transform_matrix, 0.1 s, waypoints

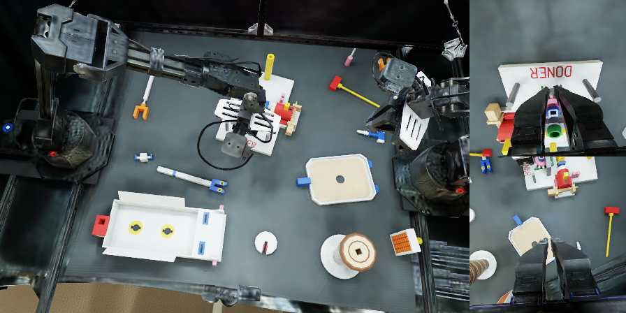R 33 -234 211, 18 51 -84, 94 -34 0, 3. L 76 15 40, 0 -1 -100, 23 97 0, 5. Camera -305 21 802, 38 2 -93, 9 -100 1
right matrix: 0.286 0.941 0.178 0.033 0.794 -0.337 0.506 -0.234 0.537 -0.003 -0.844 0.211; gripper: 0.003
left matrix: -0.973 0.233 0.002 0.076 0.233 0.973 -0.005 0.015 -0.003 -0.005 -1.000 0.040; gripper: 0.005

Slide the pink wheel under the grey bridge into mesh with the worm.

right matrix: 0.279 0.944 0.178 0.032 0.798 -0.331 0.503 -0.235 0.534 0.002 -0.846 0.211
left matrix: -0.973 0.230 -0.002 0.082 0.230 0.973 -0.009 0.015 0.000 -0.009 -1.000 0.039; gripper: 0.004
